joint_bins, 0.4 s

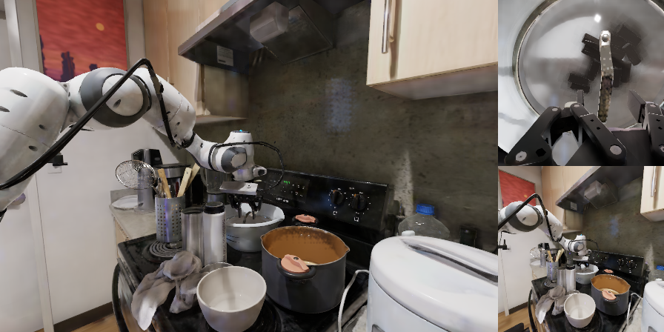R joints 18 31 -4 -92 7 134 -23, 714 201 99, 18 11 -98, -53 85 0, 56. Camera 159 -478 409, 64 76 -12, 77 -64 0

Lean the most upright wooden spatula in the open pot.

128 128 128 128 128 128 128 160
